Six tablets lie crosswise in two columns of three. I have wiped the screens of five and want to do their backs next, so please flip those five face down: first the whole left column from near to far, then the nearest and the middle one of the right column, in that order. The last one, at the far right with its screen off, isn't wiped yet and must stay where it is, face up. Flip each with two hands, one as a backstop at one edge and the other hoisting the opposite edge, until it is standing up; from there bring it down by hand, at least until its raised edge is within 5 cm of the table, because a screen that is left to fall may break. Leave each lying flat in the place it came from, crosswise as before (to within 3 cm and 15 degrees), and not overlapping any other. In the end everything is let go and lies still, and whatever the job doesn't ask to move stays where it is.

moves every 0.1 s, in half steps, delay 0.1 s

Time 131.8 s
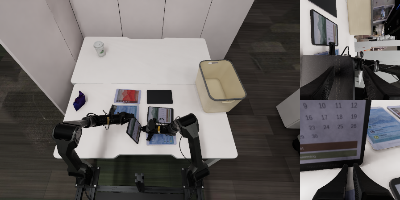C557 R489772366418553523528502596008 L478731367591531526534406494049

R502506496 L513480505499498493500
R500504497 L511484503499498493500
R500504497 L513486505500498494500
R501504499 L513488505
R506482497 L513488505
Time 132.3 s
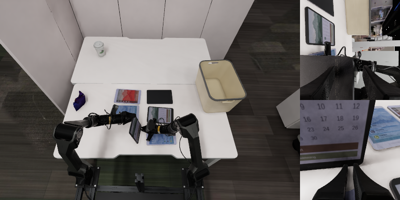C557 R489772366418553523528502596008 L481729367592529526531405495049

R511462498501502499500 L511492506
R519440494494514500500 L510492508
R517420495490526504500 L510494508
R512406495485536508500 L507496507
R507402493483540511500 L504498507
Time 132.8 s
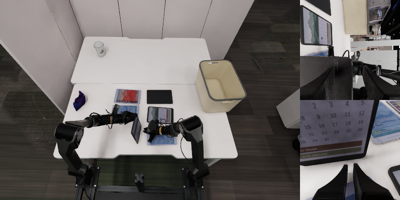C557 R494767362424560525535506593008 L483728367593528526530405494049

R505402482481542512514 L501500507
R505402473480544510514 L501500507
R499426484488532511508 L500500506
R498426480488532511517
R497420473487532509516
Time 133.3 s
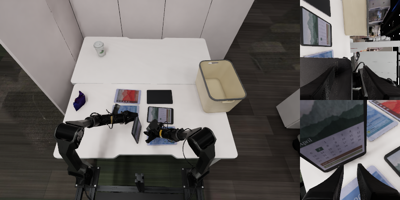C557 R497754355432564535558517580026 L483728367592527527530405495049

R497428479490528509508
R497426476487530509517
R496422469484534509517
R494434478488528511509
R494430481488530511515
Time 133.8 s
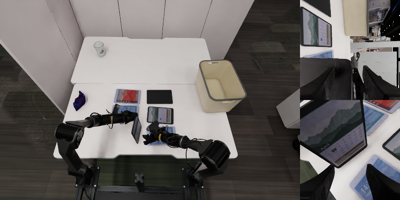C557 R498744346441570541573523564053 L483728368592527527530405495049

R490420480490534512515
R487410482487542512517
R488410490485546513510
R483416502487546512510
R476422509484546512506
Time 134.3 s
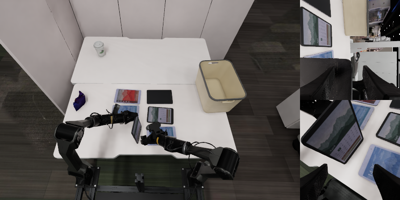C557 R499734341454575547587528540078 L483728368592527527530405495049

R464430511482544513507
R457440509484538512505
R457452509485530511500
R460462510490524509500
R463466510492518510500
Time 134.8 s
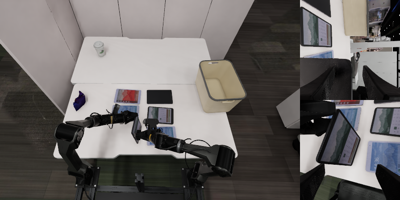C557 R495725342467581549594531512087 L483728368592527527530405494049

R463470510494514511500
R464470511495512513500
R464470511497512511500
R466470510497512511500
R468472510498510513500
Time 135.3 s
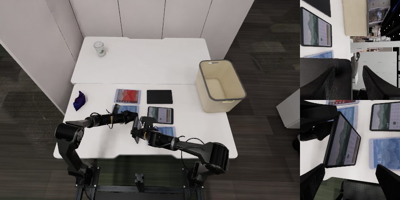C557 R491724342472584548595531501087 L483728368592527527530405494049

R473474509499506511500
R476476509502502511500
R478476509502500511500
R480474508502500511500
R481474509502500511500
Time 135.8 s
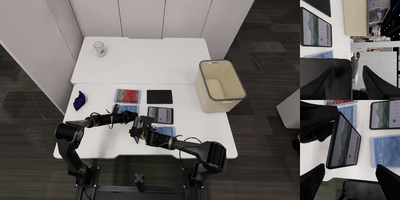C557 R490724342474584547595531498087 L483728368592527527530405494049

R480474510504500513500
R484480509504500510500
R488486505502500509500
R493490504
R496494504
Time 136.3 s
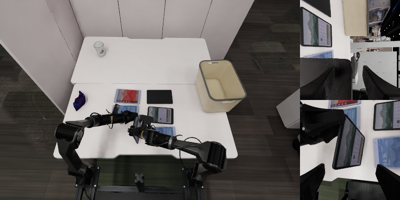C557 R488722343471583548594534498087 L483728368592527527530405494049

R497494503
R500496503
hold
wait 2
R491522517500500500492
R480546532500500500492
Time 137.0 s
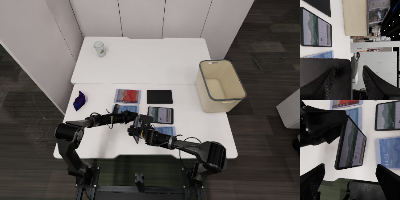C557 R487721343469582548593536498085 L483728368592527527530405494049

R479552533499500499495
R479556530499500496488
R480552526499500496488
R482538519500500497481
R485524511500500500486
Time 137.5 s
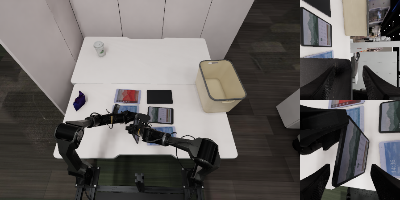C557 R483730349470582548593536498065 L483728368592527527530405494049

R488512505500500500478
R490510504499500499484
R493510501500500497475
R496512501499500496482
R499510499499500496468 L489500499504494502492
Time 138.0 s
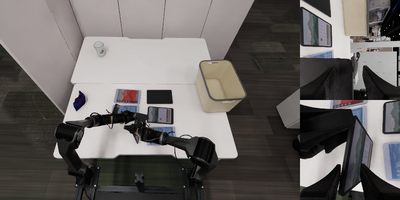C557 R481731351468582549593537498028 L483728368592527527530405494049

R500508497499498496476 L480500499507490502492
R499506496497498500486 L451502496514480509482
R492498494500496506494 L427502491519474515486
R493492495500496506494 L441502492516480512493
R492488497501496510494 L436504496516476515488
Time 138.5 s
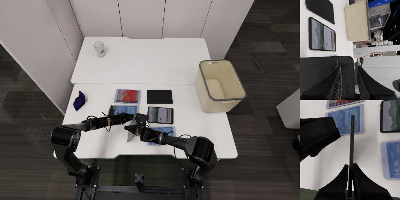C557 R481732351471583548593535496006 L477728367588529538535407490028

R493486495502496514494 L428504495518472516488
R495488494500494521494 L420506489517466522488
R493492495497494527494 L417510489517464528493
R493494498497494527494 L430520488511466533495
R492494497496494528494 L441530486508468536500
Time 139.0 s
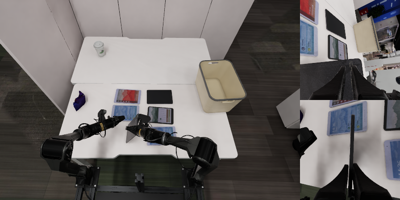C557 R482734350463581546590543497006 L463729366574535557550415487010

R489494497498494524494 L450538484501472540500
R489494497498492524494 L456542478498474542500
R489496497499492523494 L460546477492478545500
R489496497498494521494 L460548477488480546500
R490496495499496520494 L460552477480484546500
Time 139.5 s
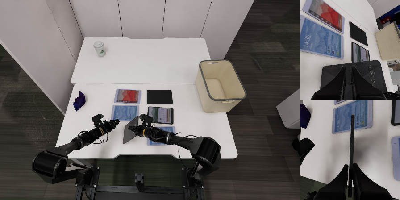C557 R482736350452577542584554498006 L453736363550553569574433497008

R492498497499496520494 L460552474473486544500
R492500497500496521494 L461552476473492541500
R493502498502498520494 L463550474476500541500
R493506498503500521494 L463554474477508540500
R493506498503500521494 L463560471474512540500
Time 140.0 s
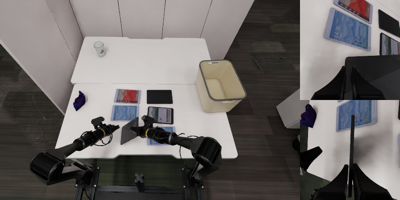C557 R482738349444572540578562497006 L445747357527576560591459511008

R492512500505500523494 L464564473476516539500
R492516500503500524494 L466562474474520537500
R493526501503502527494 L468564477466512528492
R493536501503504530494 L468566480458500522492
R494544500506504533494 L479564486456496514500
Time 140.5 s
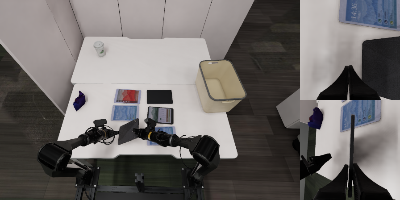C557 R482743349434563541569573499006 L438759352512590541599485505000

R499550499508506533494 L491560490454498509500
R503538500507506526505 L506550495455508501500
R506526500505506517500 L516542496453514497500
R504518499502502511514 L517532495465514491500
R502514496502502509512 L513526494476512489500
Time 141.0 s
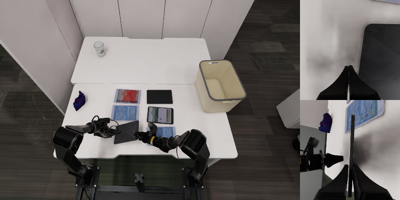C557 R481750348425548545553585499009 L439770351509599511599490505000

R496512498502500509527 L505518493488506492500
R489510502501502510520 L502512496495502494500
R486512502501502510530 L500506497
R484514504501502507521
R483514505504502499530 L496502496497498497500
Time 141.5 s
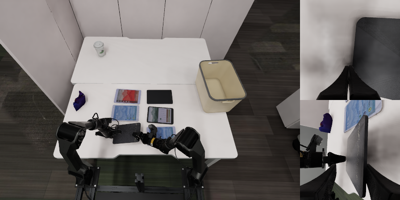C557 R480754348423546545550586498052 L441772350514599504599485502000

R481514503505500490521 L496502496
R482518501505498482526 L496504496
R484524501502498476516 L496504496
R496522498502500479510 L496502496
R507514499502500487500 L497502497
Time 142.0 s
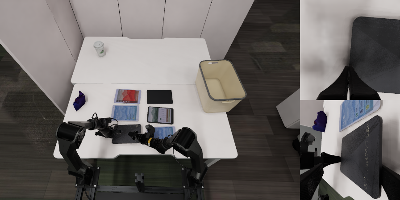C557 R478758349428552546557582498093 L441772351516599504599484503000

R524506500502500493500 L499502496
R538500500
R536500497
R534498499 L497500497
R527494500 L497498497
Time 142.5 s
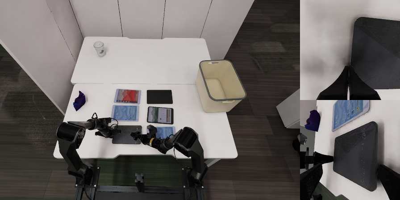C557 R483759349430555546561579498095 L440772351516599504599484503000

R528496498 L497498497
R524500497 L497498497
R523490495 L492488497
R523478495 L487478498
R519482497 L489480499
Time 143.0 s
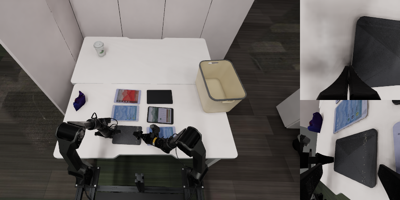C557 R486757349429553546560580500095 L440772350516599503599484504000

R514498495 L494484503
R512508492 L498490504
R512510492 L500490506
R510510493 L500490506
R510510493 L500492506
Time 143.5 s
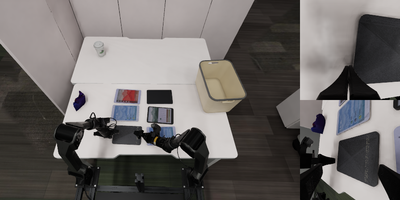C557 R487754349429553546560580500095 L439771350516599503599484504000

R507508496 L500494506
R506504497 L501496504
L500496503
hold
hold
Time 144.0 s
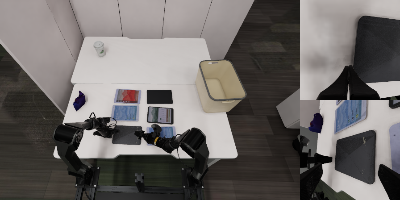C557 R488755349430554546561579499095 L438770350516599503599484503000

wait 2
R499490517513490499494 L502480517500504497514
R498480534526478498494 L503458533500506497508
R495476551534470496487 L504450548500508497510
R486472559538468497490 L502454555501510499505
R484484569538468495482 L502472561499510499516
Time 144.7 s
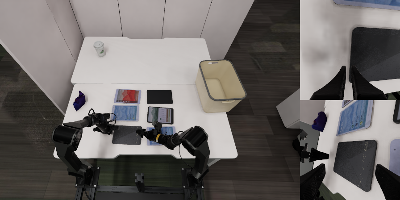C557 R490753354427551545562577514083 L439764355518598503598482501011

R487494574537468493487 L501488567496508501513
R488502582536470492475 L502500571494508503523
R489504586536472492481 L502504574496508501518
R490502563527478494491 L500506554497506503509
R490504563529478493481 L500506554497506503518
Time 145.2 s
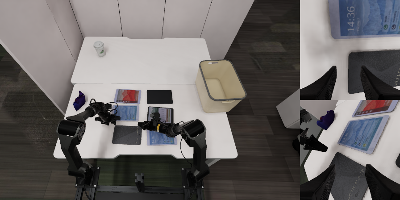C557 R489753370421546541561567542050 L440761370517598502598483497042

R488508570530476491481 L502506561497508503518
R490508563527480494490 L502506555497506500509
R491510568527478491483 L502506558499506501516
R493514572530476491483 L501506564499508501515
R492510559526480493491 L501506551499508501508
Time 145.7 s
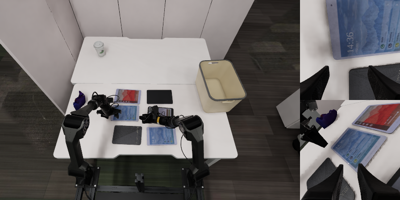C557 R488755384418544538557554561020 L440761383517599501598483494070

R493514561527478488491 L501506551497508503511
R491518565530474486492 L502508555497508503511
R494514549525480488500 L501508543497506503505
R497520544525480486500 L500508538497506503500
R498522542526478484500 L500510535497506503500
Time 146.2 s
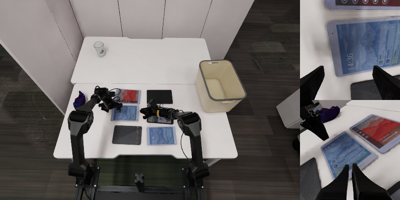C557 R487758395416544533550537578005 L441761394515599500598485490084

R496518537523482487500 L500510530
R499522531521482484500 L500516524
R497524527521482484500 L500522521497504503500
R497524527519482482500 L499524520497504503500
R499520520513488488500 L499520514
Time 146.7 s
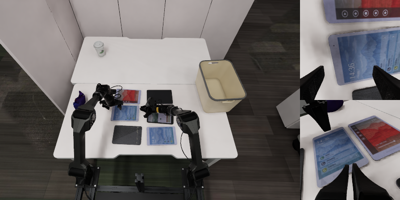C557 R486762402417548528541520589005 L441763400514599499598486488084

R499518517512490489500 L501518510497504503500
R498516515513492491500 L501520510
R499518517515492489500 L501522510
R499518517515492489500 L501522510500504503500
R498518515513492488500 L502522509
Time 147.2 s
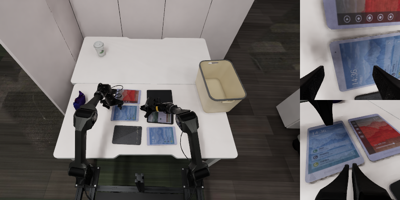C557 R487765404418552526536509593005 L440766402513599497598487487084

R498514513510494491500 L502518509
R497510508506496495500 L503514506
R494506505 L503510506
R494504505 L504508504
R496502504 L504506504
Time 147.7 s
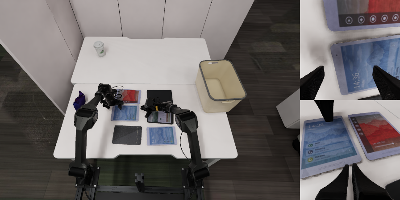C557 R487767405420554526533503594005 L440768402511599497598488487084

R496502504 L503506503
R494502503 L503506503
R496502501 L503504503
hold
hold
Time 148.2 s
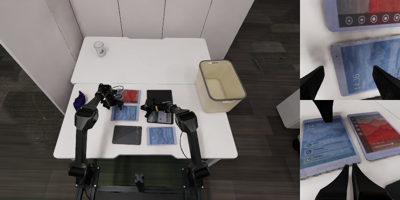C557 R487767406420554526533503594005 L440769403511599497598488486084

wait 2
R496508504 L507508505
R491518508 L512516513
R490524507 L509518510
R491524502 L507518505
R493520498 L503516500
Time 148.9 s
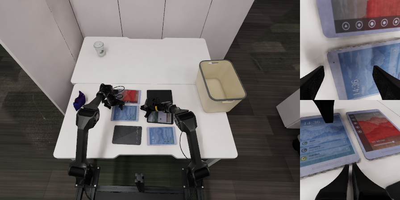C557 R487771407420554526533503594005 L441771404511599497598488485084

R493518498 L503516500
R492516500 L504516502
R492514500 L507516502
R492514497 L511516501
R489516494497498500500 L517518501
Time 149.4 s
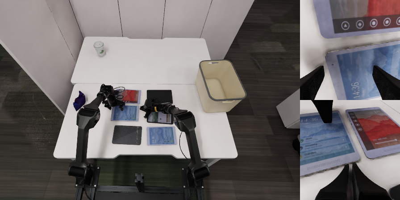C557 R486773408420554527533502594004 L441772404511599496598488485084

R488524490496498498500 L530518500
R484532485494498497500 L540518499500500497500
R473536468492494497500 L557520494499502493500
R460540453489488497500 L575522491501504489500
R446540435489484497500 L593516489501508486500
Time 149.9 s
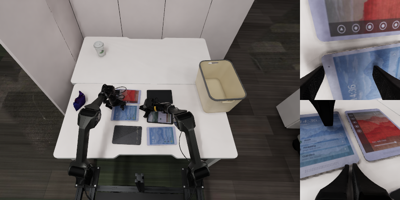C557 R485773409420553527533501594004 L443773405510599498598490486084

R433542421487480498500 L607510486504510483500
R434542422487480498500 L605490491511510485500
R435542424487480498500 L602470493516512485500
R435542424487480498500 L601462492525512486500
R435542424489480499500 L601454492532514484500
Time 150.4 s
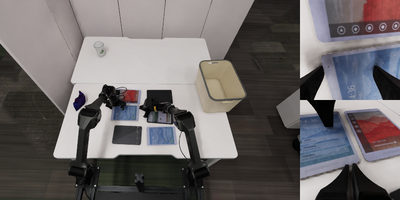C557 R485773409420553527533501594004 L443773405509600501599491486085

R435542424489480499500 L598448492543514485505
R435542424490480498500 L597444493549516485505
R435542424487480498500 L592446494553518484500
R437542422487480498500 L589450497553518484500
R437542422487480498500 L584456494554522485500
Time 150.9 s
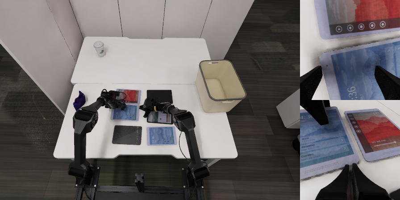C557 R484773409420553528533501594004 L444769404509597523598495481091

R437542422490480498500 L577460489554526485500
R437542422490480498500 L577468484547530487504
R437542422489480497500 L580474478540532488500
R437542422487480498500 L590474474523528481500
R437542422487480498500 L598474470507526475500
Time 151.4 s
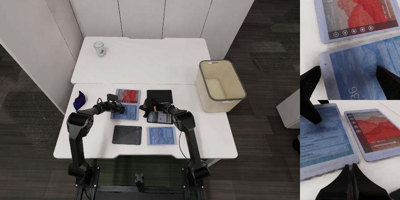C557 R484773409420553528534501594004 L444767404518586549596496472097

R438542424487480498500 L599468475493514466490
R441544424489480497500 L596470475486506458490
R442544425489480497500 L593470477481500452486
R444544427489480497500 L592470479478496449490
R448546428489482497500 L587472480474498448489
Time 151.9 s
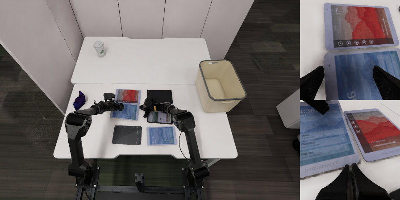C557 R484773409420553528534501594004 L444764408524580555597482483083

R449546430489482497500 L585476474471502445493
R456546434489484497500 L576482471468508445494
R462546440490486495500 L568486468467512446500
R467544446490486495500 L558486469468514448495
R474542451490488495500 L552486471472516452500
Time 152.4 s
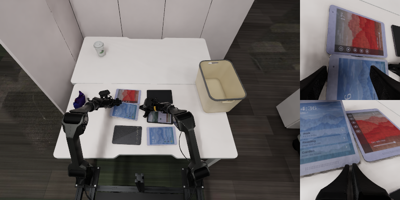C557 R484773409420553528534501594004 L443760411538578550591458496074

R475542455490490495500 L548488472476516459500
R479540457490490495500 L545488475479514465500
R482540460490492495500 L542486478483512470500
R485540463490492495500 L538486479484510474500
R486538464492492494500 L535486482487510477500
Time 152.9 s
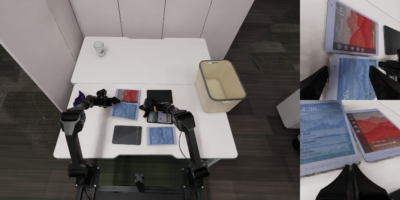C557 R484773409420553528534501594004 L442760411552574542582443499072

R489538467492494494500 L530486483487510477500
R493538469492494494500 L526486484488510478500
R493538469492494494500 L526486484491508481500
R493538469492494494500 L529486484492508485500
R491538470492494494500 L529488484495506488500
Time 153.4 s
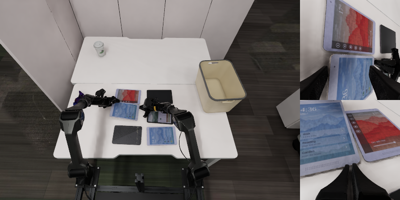C557 R484773409420553528534501594004 L441760411558572538578437500071

R491538470492494494500 L529488487495506488500
R491538470492494494500 L529488487495506488500
R491538470492494494500 L529488487495506488500
R493536471493494495500 L529488487496506490500
R493536471493494495500 L527490488496504493500
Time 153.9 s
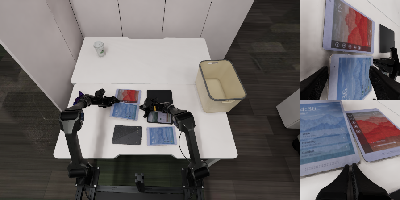C557 R484773409420553528534501594004 L441759410560571537577436500071

R493536471493494495500 L526492490496504493500
R493536471493496495500 L526492490496504493500
R495530474493496495500 L524482491495504491500
R497524479493496495500 L523472493493504490500
R498522480494496497500 L526460493491506487495
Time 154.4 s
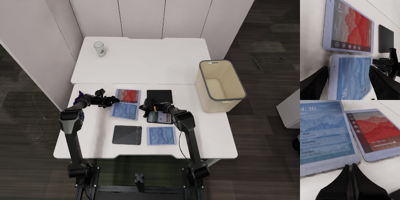C557 R484773409420553528533501594004 L442759410560571537576435501071

R499518482494498497500 L530452491491506487495
R499516482494498497500 L544442489491506487494
R497516481494498497500 L553434487489508485495
R497514481494498497500 L567426485491508484494
R495514483496496498500 L579422482491510484495
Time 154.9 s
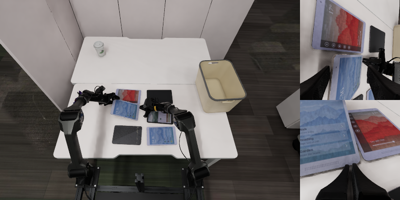C557 R485773409420553528534501594004 L445750411565568532571430505063

R495514483496496498500 L556442487493506490500
R494512481 L547446495493502493495
R495510483 L542446502495500494500
R495510483 L551440505493498493494
R495508483 L559436505495500491500
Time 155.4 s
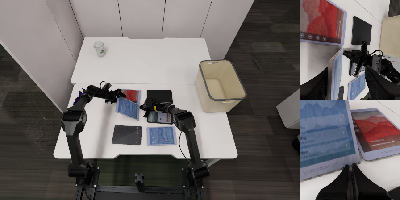C557 R485773409420553528534501594004 L459740408572565524565425507056

R496506484 L561442504495500491495
R496506484 L556450505496500493500
R496506484 L549462506495498494500
R496506487 L542474510496496496500
R496506487 L529484511497496497500
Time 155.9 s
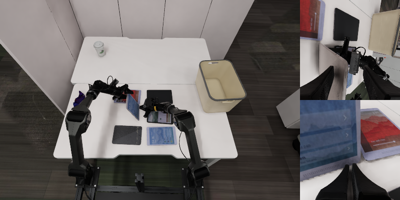C557 R485773409420553528533501594004 L473729408577561518560421510051

R498504489 L521488514497496497500
R499504490 L508492515
R499504493 L502492514500494500500
R499504496 L498496515501492501495
R500502497 L498498515503494500495
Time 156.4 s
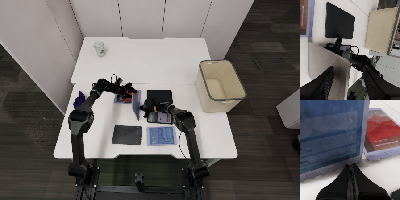C557 R485773408420554526533502595004 L478727407579560516558420512050

R503496497501502501500 L498502515504494502500
R504488499 L498504518504494502500
R511464498503510503500 L498504518504494502500
R520440501503516503500 L498504518504492502500
R525420504500530503500 L496502520504492502500
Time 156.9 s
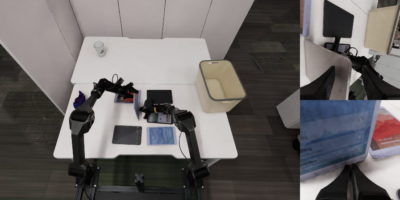C557 R485773404420555525533505594004 L480727407579560515558420512046

R528400513500544503500 L495502521504492502500
R525386510501550504511 L492502521504492502500
R523382501501552504511 L488502522504490502500
R520404507501540504506 L486504523504490502500
R520408501501540504513 L488504522504490502500
